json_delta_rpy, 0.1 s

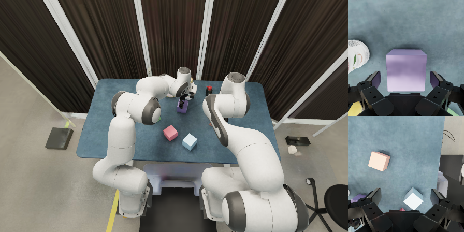R 337 -240 320, 3 -1 -100, -100 -3 -3, 85. L 595 -34 81, 0 0 -100, -98 18 0, 85. Camera -195 -17 1216, 51 3 -86, 4 -100 -2

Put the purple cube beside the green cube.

{"left": {"position": {"x": 0.6, "y": -0.3, "z": -5.9}}}
